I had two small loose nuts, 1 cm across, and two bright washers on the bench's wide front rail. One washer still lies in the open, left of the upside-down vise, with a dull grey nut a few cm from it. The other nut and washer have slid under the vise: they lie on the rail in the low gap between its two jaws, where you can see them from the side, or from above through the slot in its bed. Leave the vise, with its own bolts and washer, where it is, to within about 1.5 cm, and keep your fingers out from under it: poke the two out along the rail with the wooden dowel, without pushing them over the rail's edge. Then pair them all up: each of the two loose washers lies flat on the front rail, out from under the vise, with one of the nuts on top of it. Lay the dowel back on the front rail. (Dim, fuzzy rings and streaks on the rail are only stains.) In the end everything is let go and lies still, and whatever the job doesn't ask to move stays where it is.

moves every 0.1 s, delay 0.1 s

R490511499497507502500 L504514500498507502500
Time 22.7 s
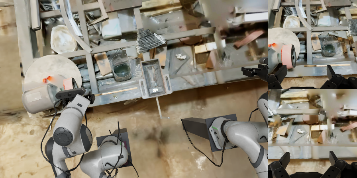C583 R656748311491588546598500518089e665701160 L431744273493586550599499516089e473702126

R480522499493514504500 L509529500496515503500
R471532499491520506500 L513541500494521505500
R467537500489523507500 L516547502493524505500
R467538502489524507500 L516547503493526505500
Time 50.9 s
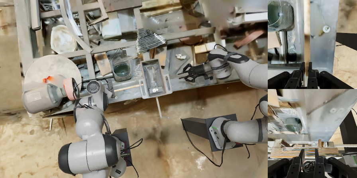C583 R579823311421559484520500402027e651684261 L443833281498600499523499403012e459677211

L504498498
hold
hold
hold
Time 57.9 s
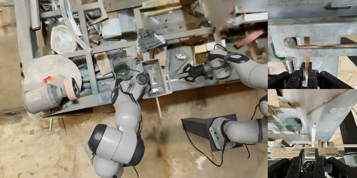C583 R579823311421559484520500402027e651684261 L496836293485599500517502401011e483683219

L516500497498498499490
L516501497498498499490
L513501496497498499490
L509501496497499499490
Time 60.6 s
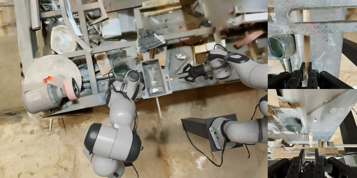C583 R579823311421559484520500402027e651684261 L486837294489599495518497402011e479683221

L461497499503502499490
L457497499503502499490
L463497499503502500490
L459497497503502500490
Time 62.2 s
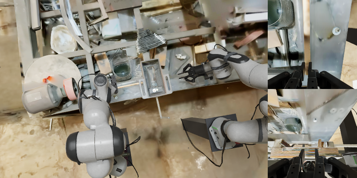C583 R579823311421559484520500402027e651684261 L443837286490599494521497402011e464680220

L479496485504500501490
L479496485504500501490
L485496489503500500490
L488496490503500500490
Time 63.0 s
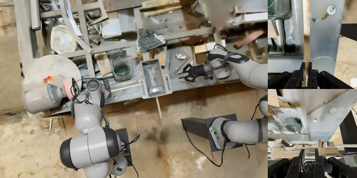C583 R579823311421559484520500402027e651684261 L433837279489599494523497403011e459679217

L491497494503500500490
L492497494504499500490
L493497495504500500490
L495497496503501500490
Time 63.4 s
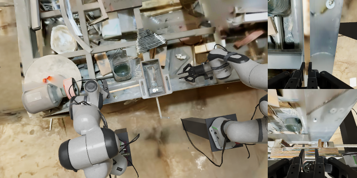C583 R579823311421559484520500402027e651684261 L430837278489599494524497403011e458678216

L497497497503501500490
L499497499503501501490
L499497499503501501490
L499497499503501501490
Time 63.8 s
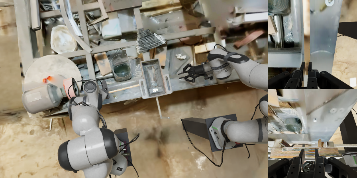C583 R579823311421559484520500402027e651684261 L430837277489599494524497403011e458678215

L500497499503500500490
L501498499
L502498500
hold
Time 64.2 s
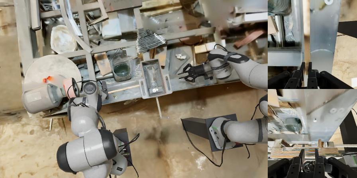C583 R579823311421559484520500402027e651684261 L429836277488599496524499403011e457678214

hold
hold
hold
hold
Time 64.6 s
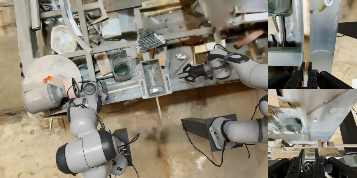C583 R579823311421559484520500402027e651684261 L430836277489599497524500403011e457677213

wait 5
L504501503
L509500505500501502490
L514500508
L516499510499502502490
L516499510499502502490
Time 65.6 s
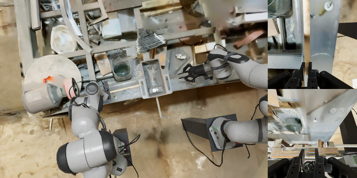C583 R579823311421559484520500402027e651684261 L433835278488599497523500403011e457677213

L516499510499503502490
L516499510498503503490
L517500509498503503490
L517500509497503503490
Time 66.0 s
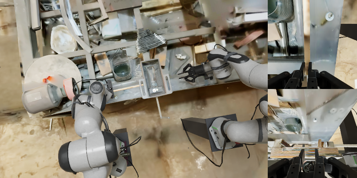C583 R579823311421559484520500402027e651684261 L438835281487599499521502402011e459677213

L516500508497503503490
L516501508497503503490
L515501508497503504490
L510502505497502503490
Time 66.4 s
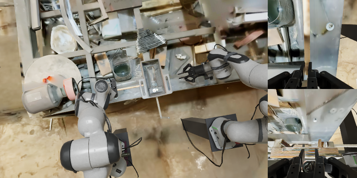C583 R579823311421559484520500402027e651684261 L443834283486599500518502402011e460677214

L505502503497501503490
L500503502497500503490
L498502501497500502490
L498502501497500502490
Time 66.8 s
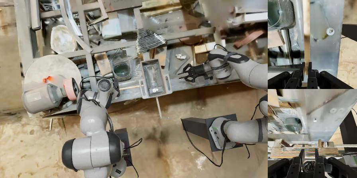C583 R579823311421559484520500402027e651684261 L446834284485599500517502401011e462678214

L498502500497500502490
L499502501
L499502501
L498501500
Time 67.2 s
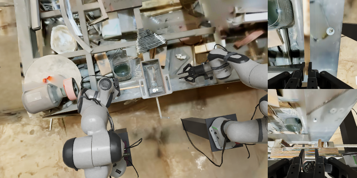C583 R579823311421559484520500402027e651684261 L446835284483599497517500401011e462678215

L498501499
L501500499500500501490
L506500500500500502490
L513500502
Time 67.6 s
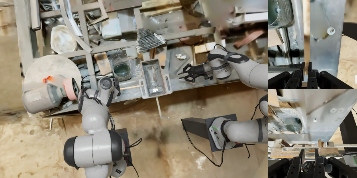C583 R579823311421559484520500402027e651684261 L446835284482598497517500401011e463678216

L519500503499500503490
L524500504
L527501505
L529501505
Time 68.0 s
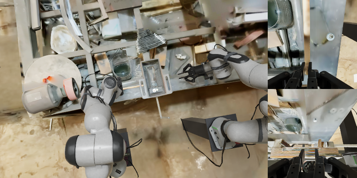C583 R579823311421559484520500402027e651684261 L450835285480598496518499402011e464679216

L530501505500501502490
L530501504
L530501504
L530502504
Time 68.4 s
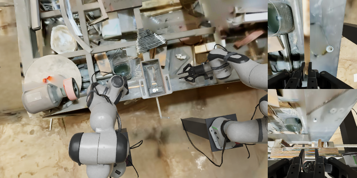C583 R579823311421559484520500402027e651684261 L458835287479598496517500401011e467679217

L530502504500500501490
L531502504
L532502504
L532502504499499501490
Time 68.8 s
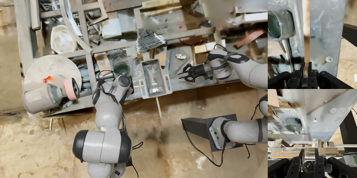C583 R579823311421559484520500402027e651684261 L466836288477597497516500401011e470680218

L532502504
L532502504
L532502504
L532502504499499500490
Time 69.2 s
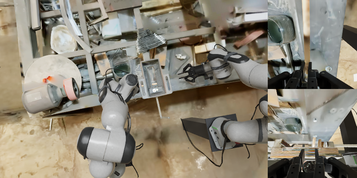C583 R579823311421559484520500402027e651684261 L474836290476597496516500401011e474681219

L532502503
L530502503500499501490
L527502503
L524502502
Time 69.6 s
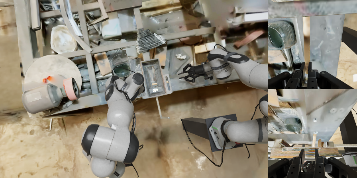C583 R579823311421559484520500402027e651684261 L482836291474597496516500401011e477682220

L517502501
L514501500
L513501500
L513500499
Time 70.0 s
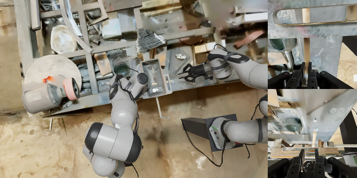C583 R579823311421559484520500402027e651684261 L487837292473596497516501401011e480683221

L515500499
L516501499
L514501499
L511501498
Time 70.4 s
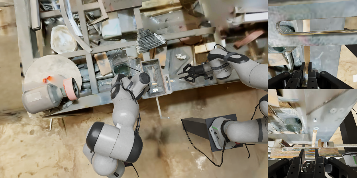C583 R579823311421559484520500402027e651684261 L489837292473596497516501401011e481684221

L508500498
L506500498
L506500497
L506500497
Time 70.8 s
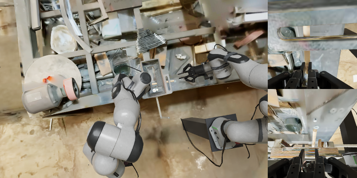C583 R579823311421559484520500402027e651684261 L490837293473596497516501401011e481684222

L505500498
L502500499
hold
L497499501
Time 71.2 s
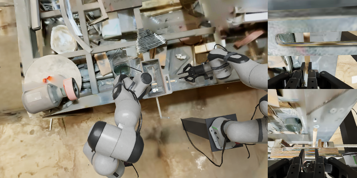C583 R579823311421559484520500402027e651684261 L492837292475597496517500402011e482684221

L497499501
L498499501
hold
hold
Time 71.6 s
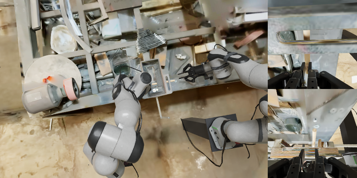C583 R579823311421559484520500402027e651684261 L491837292474597496517500401011e482684221

hold
hold
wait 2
R502502499501500493500 L491499498500500498490
R503505499502500485500 L481499496500500496490
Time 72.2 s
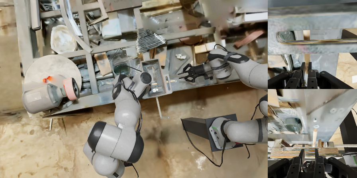C583 R579823311421559484520500402027e651683260 L491837292474597496517500401011e482684221

R505506498503501480500 L467499494500500496490
R503503498504501478500 L457499491501499496490
R503499497504502480500 L455498489502499496490
R506498496504502480500 L454496487502500496490
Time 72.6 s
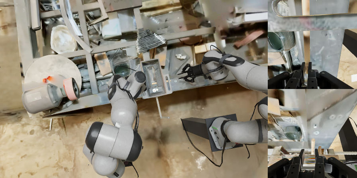C583 R579826311431571485521499402027e648683259 L483838292475597494518498402011e479683222

R509499495504502480500 L454495487502501497490
R510500495504502481500 L457495488503502498490
R510500495504503481500 L456495488503502498490
R510500495505503481500 L455495488503502498490
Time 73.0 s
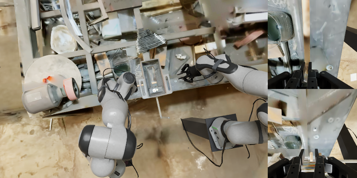C583 R580828311444582487521499402027e645681254 L469838289476597493519498402011e474682221

R509499495505503481500 L458496488503502498490
R509498495505503481500 L457496488503502497490
R509498495505503481500 L456496488503502497490
R509498496505503482500 L459496488503502497490
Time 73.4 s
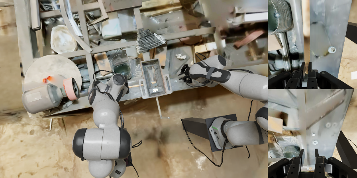C583 R581830310460591490521498402027e643681252 L455838287476597493519498402011e469681220

R509498497506503482500 L458496488503501498490
R510498498506504482500 L458496488503501498490
R509498498506504484500 L460496488503502498490
R508498498506504483500 L461498484503502498490
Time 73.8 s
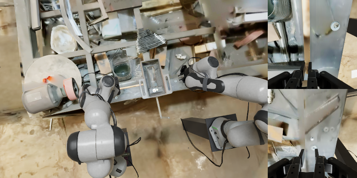C583 R583831309477597493520497402027e641680251 L441838284477597493519497402011e464680220

R508498498506503481500 L461500481503501497490
R507497498506503484500 L472501482503501497490
R505502497504503488500 L476502480503501497490
R504505498502503492500 L482503480503501498490
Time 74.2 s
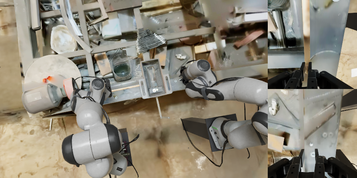C583 R585833309494600498519500402027e639681250 L428838280478597493520497402011e460680220

R505508500501503494500 L485504481504501498490
R504507500501503495500 L491503486504501498490
R501510501500502497500 L496504491503501498490
R499511502 L501505495503502498490
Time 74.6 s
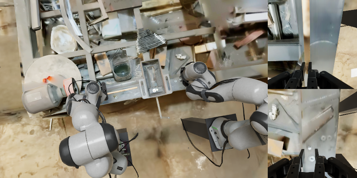C583 R586835308499600500518500402027e637681251 L423840275478597493521498402011e458680220

R497512503 L503505497503502498490
R497512504 L503506498502502498490
R496511504 L503507497
R496508504 L503507498
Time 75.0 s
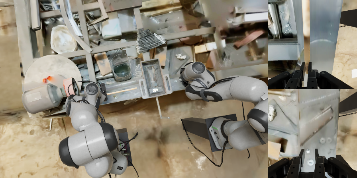C583 R587838307501600498518498402027e636683253 L422840274479597494520498402011e458680220

R495504504 L504506499
R495501505 L505505499
R495501505503501500500 L505505499
R496503505503501500500 L505504499
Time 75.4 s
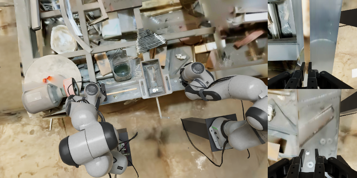C583 R587840307501600498518498402027e635684254 L422841274479598494520498402011e458680221

R496505504 L504504499
R496506504 L504504499
R496505504 L504504499
R496503505 L504504498
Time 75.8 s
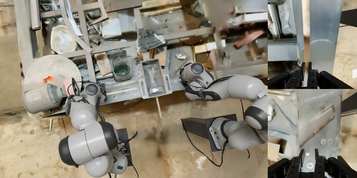C583 R587841307501600498518498402027e634684255 L422841274479598494520498402011e457680221

R496501505 L504504498
R496499505 L504504498
R496499505 L504504498
R496499505 L504504498
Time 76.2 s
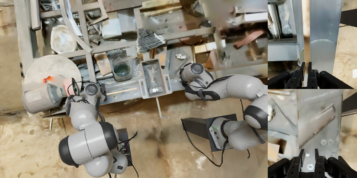C583 R587842308501600498518498402027e634685256 L422841275479598494520498402011e457680221

R496499503 L504504498
R497500502 L504504498
L504504498
L504504498
